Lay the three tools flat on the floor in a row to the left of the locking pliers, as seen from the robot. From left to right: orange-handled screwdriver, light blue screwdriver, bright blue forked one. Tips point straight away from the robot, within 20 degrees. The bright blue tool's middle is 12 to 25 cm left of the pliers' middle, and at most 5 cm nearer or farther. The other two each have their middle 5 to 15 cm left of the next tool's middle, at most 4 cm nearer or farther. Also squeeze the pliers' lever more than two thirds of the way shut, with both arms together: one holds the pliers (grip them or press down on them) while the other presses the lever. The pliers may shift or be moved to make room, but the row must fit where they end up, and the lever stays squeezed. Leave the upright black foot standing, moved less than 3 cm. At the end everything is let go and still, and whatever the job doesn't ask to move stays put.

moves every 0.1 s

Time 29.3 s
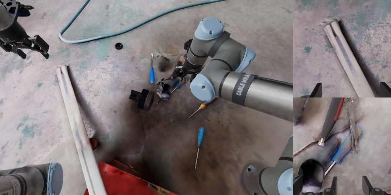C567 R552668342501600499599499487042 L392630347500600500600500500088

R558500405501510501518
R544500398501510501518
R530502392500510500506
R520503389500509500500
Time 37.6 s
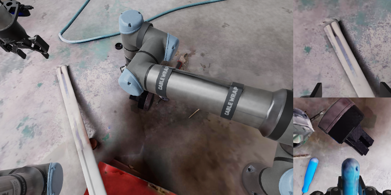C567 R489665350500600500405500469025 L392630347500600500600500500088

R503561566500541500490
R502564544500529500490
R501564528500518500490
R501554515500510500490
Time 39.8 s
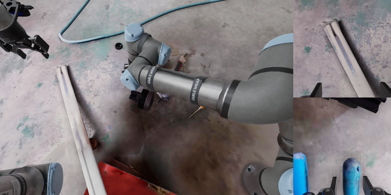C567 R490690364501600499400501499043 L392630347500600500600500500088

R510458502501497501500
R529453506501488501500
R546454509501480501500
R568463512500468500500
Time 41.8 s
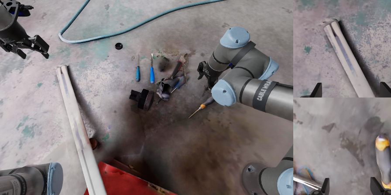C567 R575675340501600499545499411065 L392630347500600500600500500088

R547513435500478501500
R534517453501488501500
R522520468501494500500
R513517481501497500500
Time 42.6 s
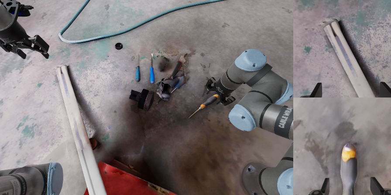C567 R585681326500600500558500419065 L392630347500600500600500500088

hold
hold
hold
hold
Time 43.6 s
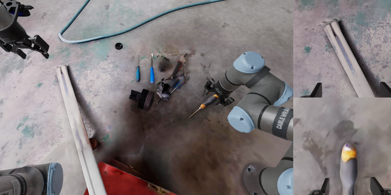C567 R585683325500600500558500419065 L392630347500600500600500500088

R498513498
R499513499
R499512499
R500511500
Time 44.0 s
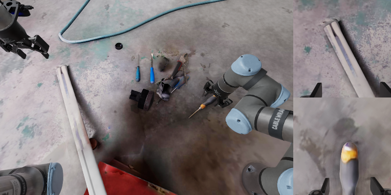C567 R584687325500600500558500419065 L392630347500600500600500500088

R500510500
R500509500
R500509500
R500508500
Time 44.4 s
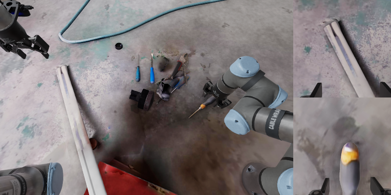C567 R584689325500600500558500419065 L392630347500600500600500500088

R500508500
R500506500500499500460
R500505500500499500460
R500503500500499500460
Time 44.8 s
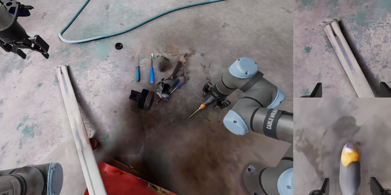C567 R584690325500600500559500419059 L392630347500600500600500500088

R500502500
R500501500499500500460
R500501500499500500462
R500501500500500500468
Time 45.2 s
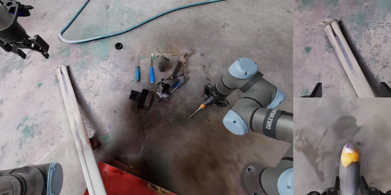C567 R584691325500600500559500419033 L392630347500600500600500500088

R500501500500500500468
R500496500500500500468
R500491500
R500482500
R500473500
R499469501
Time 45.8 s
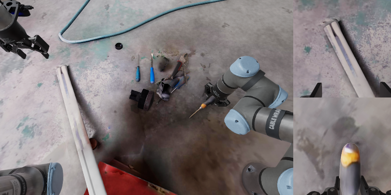C567 R585688325500600500559500419033 L392630347500600500600500500088

R499469501
R499474501
R499479500
R499485500
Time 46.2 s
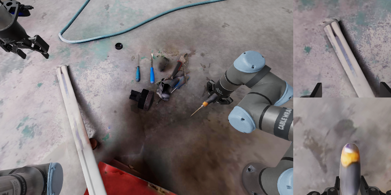C567 R584681325500600500559500419033 L392630347500600500600500500088

R500490500
R500494501
R500496501
R500497501
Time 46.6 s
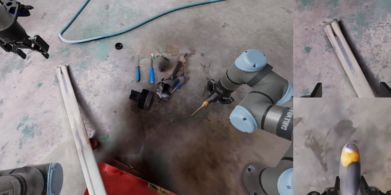C567 R584680325500600500559500419033 L392630347500600500600500500088

R500498501
R500498501
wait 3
R499491500
R499483500
R498466500
R498451500
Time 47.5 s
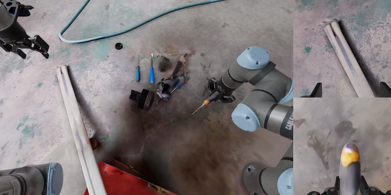C567 R584676325500600500559500419033 L392630347500600500600500500088

R483437506500503500490
R469428511500505500490
R448433518500516500490
R431440524500525500490
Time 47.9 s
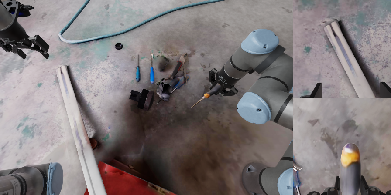C567 R578660327500600500554500416033 L392630347500600500600500500088

R416453529500537500490
R407465532500546500490
R401476534500554500490
R399484535500560500490
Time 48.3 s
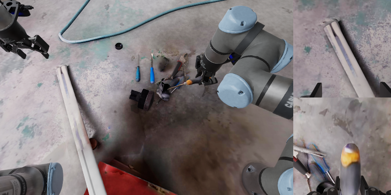C567 R556650335500600500521500402033 L392630347500600500600500500088

R399491535500564500490
R400495535499566500490
R401499534499567500490
R402501534499567500490
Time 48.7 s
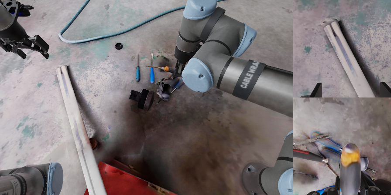C567 R532648344500600500467500405033 L392630347500600500600500500088

R402504534500567500490
R401506534500567500490
R400511534500566500490
R399515535500565500490
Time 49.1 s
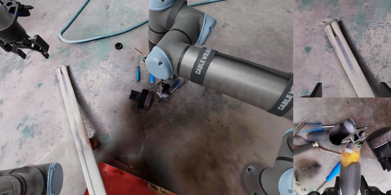C567 R509648353500600500422500437033 L392630347500600500600500500088

R399524535500561500490
R400532534500557500490
R408547532500548500490
R415560529499539499490
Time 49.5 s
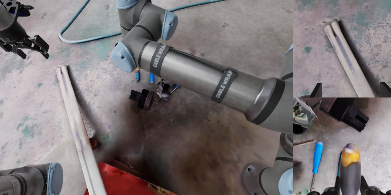C567 R485655361500600500402500481033 L392630347500600500600500500088

R433574523499526499490
R449585517499516499490
R468584510500509500490
R481579505500504500490
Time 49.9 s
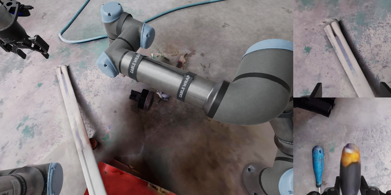C567 R471673366500600500400500498033 L392630347500600500600500500088

R490564502
R496552500
R498540499
R499532499
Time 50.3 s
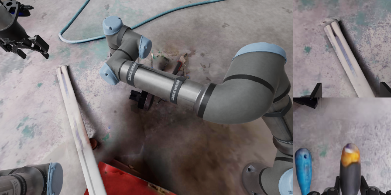C567 R470686367500600500400500499033 L392630347500600500600500500088

R499523499500500500518
R500516499500500500518
R500511498500500500518
R500508498500500500518
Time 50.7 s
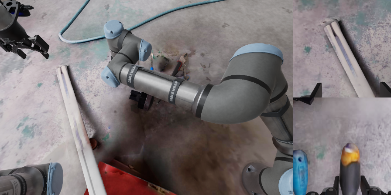C567 R469689367500600500400500499043 L392630347500600500600500500088

R500506498500500500515
R500505498
R500504499
R500503499
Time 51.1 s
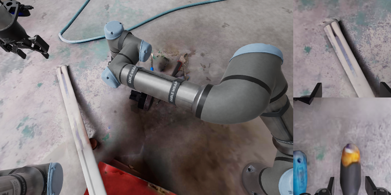C567 R470690367500600500400500499051 L392630347500600500600500500088

R500503499
R500503499
R500495499
R500488499
R501469499
R502451499
R513430495500500500537
R525417492500500500537
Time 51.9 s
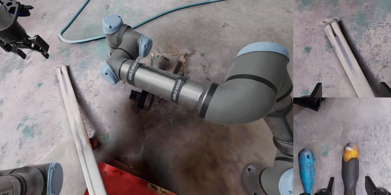C567 R471680366500600500400500499051 L392630347500600500600500500088

R545415486500500500537
R562417482500500500537
R578428477500500500524
R588436473500500500510
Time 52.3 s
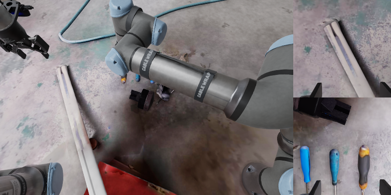C567 R484661362500600500400500499088 L392630347500600500600500500088

R594444471
R597449470
R591455472
R584461474
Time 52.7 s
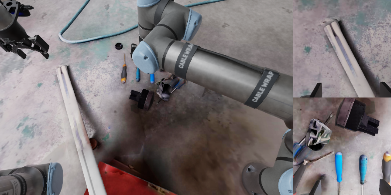C567 R506648355500600500400500499088 L392630347500600500600500500088

R566470480
R551477484
R534485489
R523490493
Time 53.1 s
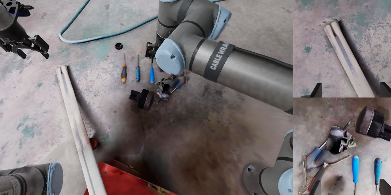C567 R519642351500600500400500499088 L392630347500600500600500500088

R514494496
R508496498
R504498499
R502498499
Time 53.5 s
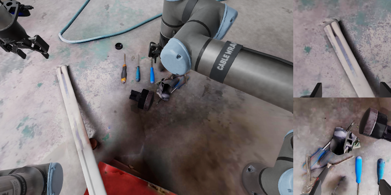C567 R522641351500600500400500499088 L392630347500600500600500500088

R502499499
hold
hold
hold
